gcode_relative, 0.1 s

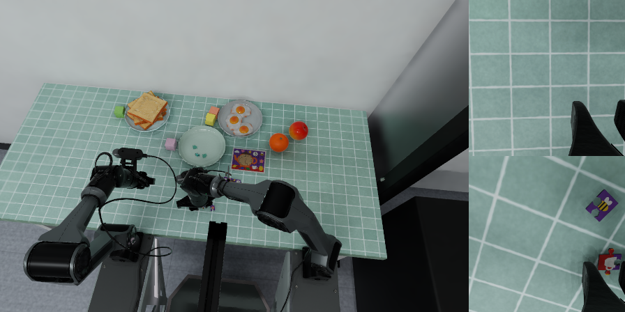R 146 89 19, 0 0 -100, 37 -93 0, 24. L 194 300 81, 34 0 -94, -1 -100 0, 27. Camera -153 -37 979, 46 3 -89, 9 -100 2

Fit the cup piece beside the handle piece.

T1 G91 G1 X0.0 Y-1.3 Z-2.0 A0.0 B0.0 C0.0 S25.0
T2 G91 G1 X0.0 Y0.0 Z0.0 A0.0 B0.0 C0.0 S28.2
